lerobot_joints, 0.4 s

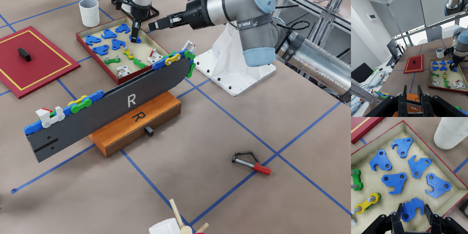R joints 7 -103 122 -72 87 129, 210 -392 18, 13 -12 -98, -69 -72 0, 62. L joints -27 -118 -117 -136 -90 4, 413 -4 361, 43 -75 -50, -89 -27 -36, 30. Camera 936 621 904, -47 -46 -75, -75 66 7
{"right_j1.pos": 7.1, "right_j2.pos": -102.8, "right_j3.pos": 121.8, "right_j4.pos": -71.9, "right_j5.pos": 86.7, "right_j6.pos": 128.9, "right_grip.pos": 70, "left_j1.pos": -27.2, "left_j2.pos": -118.4, "left_j3.pos": -116.6, "left_j4.pos": -136.3, "left_j5.pos": -89.7, "left_j6.pos": 4.1, "left_grip.pos": 35}

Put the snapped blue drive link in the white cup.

{"right_j1.pos": 7.2, "right_j2.pos": -102.6, "right_j3.pos": 121.5, "right_j4.pos": -71.7, "right_j5.pos": 86.8, "right_j6.pos": 128.8, "right_grip.pos": 25, "left_j1.pos": -32.6, "left_j2.pos": -121.5, "left_j3.pos": -116.6, "left_j4.pos": -129.3, "left_j5.pos": -102.0, "left_j6.pos": -15.7, "left_grip.pos": 35}
